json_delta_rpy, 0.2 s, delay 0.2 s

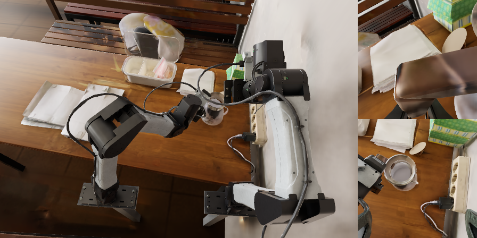R 273 -204 303, 54 4 -84, 9 -100 1, 97. L 390 -79 93, 85 -31 -43, -46 -83 -31, 18. Camera -148 -18 823, 52 1 -86, 6 -100 3

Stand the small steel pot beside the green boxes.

{"right": {"grip": 0.99}, "left": {"position": {"x": 0.6, "y": 30.2, "z": 0.6}, "rotation": {"roll": -0.2, "pitch": -0.2, "yaw": 2.4}, "grip": 0.00}}
